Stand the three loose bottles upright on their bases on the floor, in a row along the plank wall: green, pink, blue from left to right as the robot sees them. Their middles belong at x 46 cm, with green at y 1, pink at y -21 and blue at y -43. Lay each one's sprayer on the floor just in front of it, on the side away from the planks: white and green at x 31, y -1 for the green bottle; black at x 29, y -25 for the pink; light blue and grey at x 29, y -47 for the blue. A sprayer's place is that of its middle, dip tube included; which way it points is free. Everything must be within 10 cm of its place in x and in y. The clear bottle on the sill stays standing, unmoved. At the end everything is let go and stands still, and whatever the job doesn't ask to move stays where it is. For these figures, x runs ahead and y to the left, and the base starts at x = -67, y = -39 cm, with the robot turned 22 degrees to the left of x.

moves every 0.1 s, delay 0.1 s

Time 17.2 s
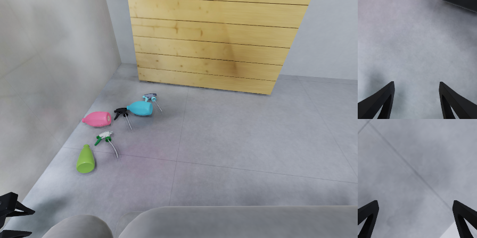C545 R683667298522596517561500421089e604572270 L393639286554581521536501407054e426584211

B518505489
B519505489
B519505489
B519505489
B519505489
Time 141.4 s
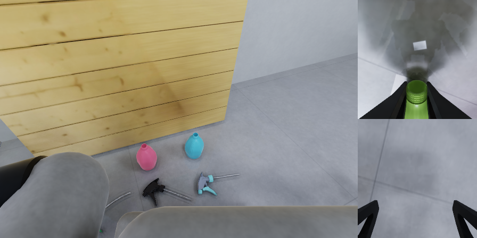C546 R685671299522596517562500422089e607577270 L386682200511599490563501578023e409559243

Re500494507 L499501501500500500494
Re500494507 L500502501500500500494
Re500494507 L501488501500500500494
Re500494507 L501474501500500500504
Re500494507 L498464500
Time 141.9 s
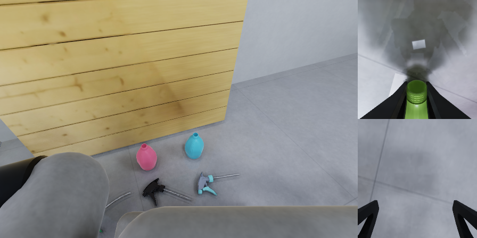C546 R685671298522596517562500422089e607577270 L390680199514598489562500578022e409557243

Re500494507 L487463509501501503500
Re500494507 L489479511502502503500
Re500494507 L494494509
Re500494507 L499502506
Re500494507 L500502505
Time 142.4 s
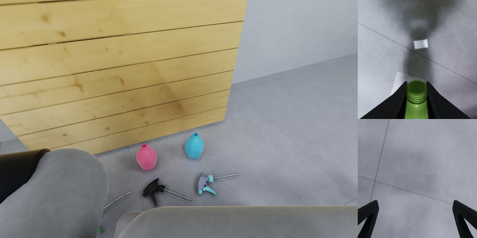C546 R685671299522596517562500422089e607577270 L387668198511599488562503578022e407546245

Re500494507 L500502505
Re500494507 L500502505
Re500494507 L500502505
Re500494507 L500502505
Re500494507 L500502505
Re500494507 L500502503
Re500494507
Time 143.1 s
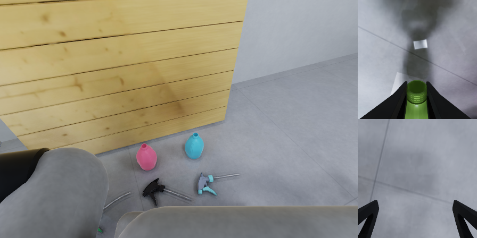C546 R685671299522596517562500422089e607577270 L387668199511599489562502578022e407545245

Re500494507
Re500494507
Re500494507
L499494514503504501500
L499486527507509503500
Re500494507 L497483531507510505500
Re500494507 L491481530507510507500
Re500494507 L494482532508510506500
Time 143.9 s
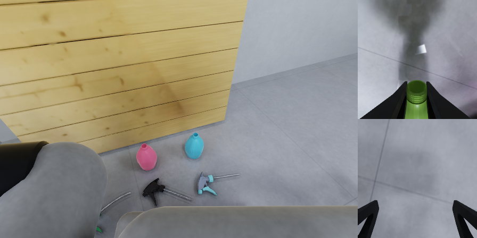C546 R685671299522596517562500422089e607577270 L389665209507600496571497570022e408539246

Re500494507 L497485530507509505500
Re500494507 L496486531508509505500
Re500494507 L497486533509509505500
Re500494507 L498487531508509505500
Re500494507 L498488532508508506500
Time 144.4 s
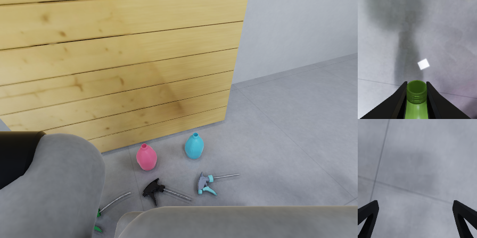C546 R685671299522596517562500422089e607577270 L388658225500599510582494557022e409529247

Re500494507 L499488534509508506500
Re500494507 L499489532509508505500
Re500494507 L500489532510508505500
Re500494507 L501490533510507505500
Re500494507 L502491532509507504500
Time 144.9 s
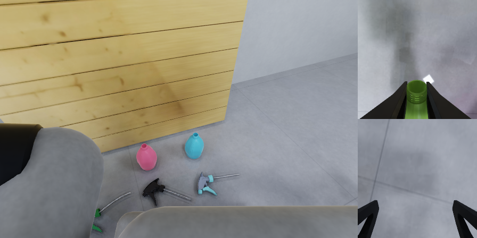C546 R685671299522596517562500422089e607577270 L389653242495596527590493543022e410524246

Re500494507 L501491534510507505500
Re500494507 L501491535511507505500
Re500494507 L503492534511506504500
Re500494507 L504493534510506504500
Re500494507 L505493536511506505500
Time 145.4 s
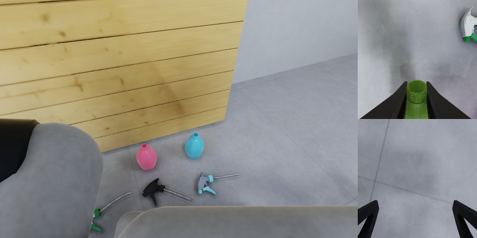C546 R685671299522596517562500422089e607577270 L391648257492590544595493530022e411522246

Re500494507 L506495537512506504500
Re500494507 L507496536512506503500
Re500494507 L508496537512506503500
Re500494507 L506495535512505503500
Re500494507 L506496534512505504500
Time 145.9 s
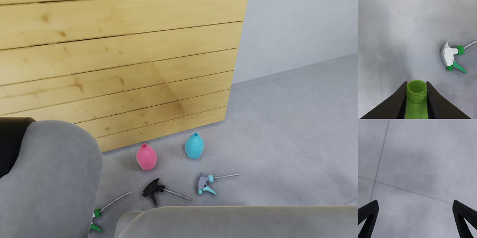C546 R685671299522596517562500422089e607577270 L395645275493578562598494519022e410526246

Re500494507 L507497535513505504500
Re500494507 L508497534512505503500
Re500494507 L509498533512504502500
Re500494507 L508498534513504503500
Re500494507 L508499531512504502500
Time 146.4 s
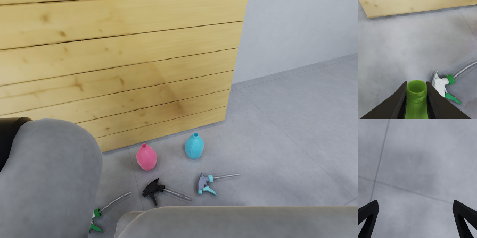C546 R685671299522596517562500422089e607577270 L399643292495563578600496509022e408533248

Re500494507 L510501529512504501500
Re500494507 L510501530513504502500
Re500494507 L510501527512503502500
Re500494507 L513505524511503500500
Re500494507 L512506526513504501500
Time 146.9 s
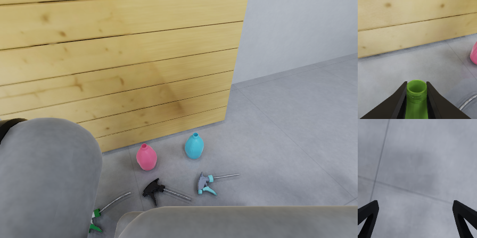C546 R685671299522596517562500422089e607577270 L404640309500543591600499501022e408544250

Re500494507 L510506522511503500500
Re500494507 L513507521511503499500
Re500494507 L515509524514504500500
Re500494507 L511508519511502500500
Re500494507 L515511519511502498500
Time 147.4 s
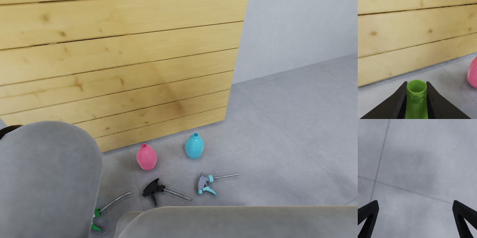C546 R685671299522596517562500422089e607577270 L409641323506520598600501494022e410558253

Re500494507 L515513522514503499500
Re500494507 L510511517510502499500
Re500494507 L513518506505502498500e510531494
Re500494507 L507524502503502499500e513534491
Re500494507 L500525499
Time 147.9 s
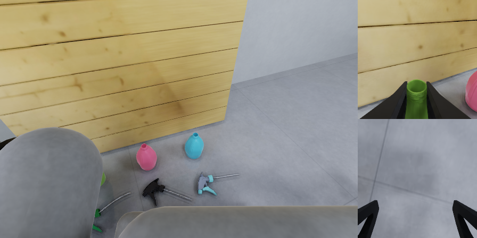C546 R685671299522596517562500422089e607577270 L414643333511500599599502489022e415573254

Re500494507 L505525493
Re500494507 L501519493
Re500494507 L496514496
Re500494507 L497510497499499500533
Re500494507 L499509496498499499533
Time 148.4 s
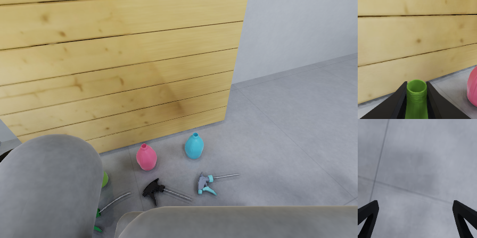C546 R685671299522596517562500422089e607577270 L415649334512499599599502488027e419581253

Re500494507 L499508495498499499523
Re500494507 L497507495498499500505
Re500494507 L498507495
Re500494507 L498507495
Re500494507 L498507496
Re500494507 L497493489
Re500494507 L497479482
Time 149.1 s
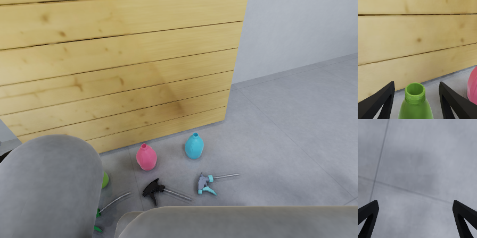C546 R685671299522596517562500422089e607577270 L416649333511499599599500489054e418580252

Re500494507 L495469479e477463491
Re500494507 L488460485e478460493
Re500494507 L489461483
Re500494507 L494467475
Re500494507 L495477487
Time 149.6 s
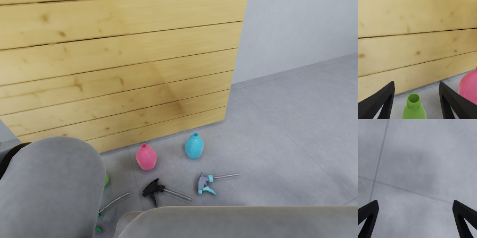C546 R685671299522596517562500422089e607577270 L415634323511502599599499489054e410565250

Re500494507 L493488500
Re500494507 L495498502
Re500494507 L497501500
Re500494507 L497502500
Re500494507 L497501500
Re500494507 L497501500
Re500494507 L497501500
Re500494507 L498501500
Re500494507 L498501500
Re500494507 L498502500
Re500494507 L498502500
Re500494507 L498501500
Re500494507 L498501501
Re500494507 L498501500
Re500494507 L498501500
Re500494507 L498501500
Re500494507 L498502501
Re500494507 L498502500
Re500494507 L498501500
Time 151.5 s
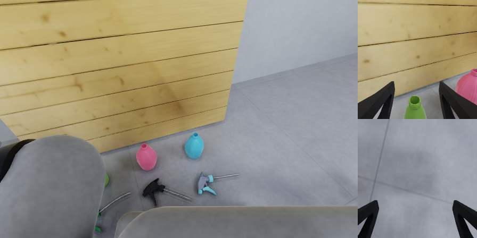C546 R685671299522596517562500422089e607577270 L414629321511502599599501489054e408558250

Re500494507
Re500494507
Re500494507
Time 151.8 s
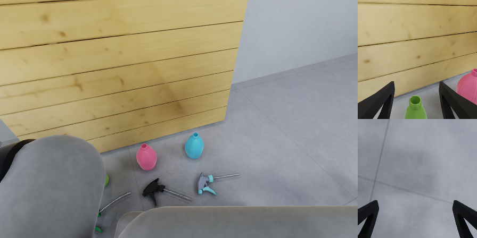C546 R685671299522596517562500422089e607577270 L414629321511502599599501489054e408558250

done
